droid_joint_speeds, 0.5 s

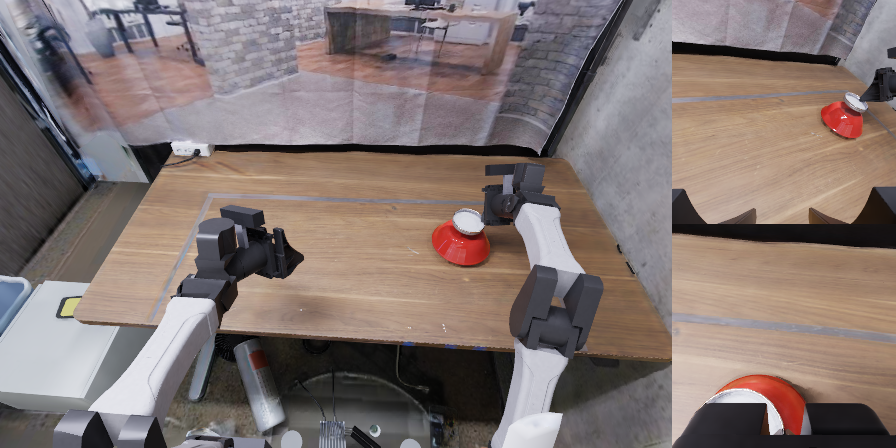R joints -11 135 124 -34 -14 -12, 595 -336 110, 72 10 -69, 13 -99 -2, 2. L joints -1 75 54 -3 32 -7, 378 148 205, 76 -54 -35, -44 -83 33, 45. Camera -59 23 824, 65 4 -75, 6 -100 -1

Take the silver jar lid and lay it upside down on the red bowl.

[0.01, 0.04, 0.03, 0.00, 0.02, 0.01, 1.00, 0.00, 0.00, 0.00, 0.00, 0.00, 0.00, 0.39]
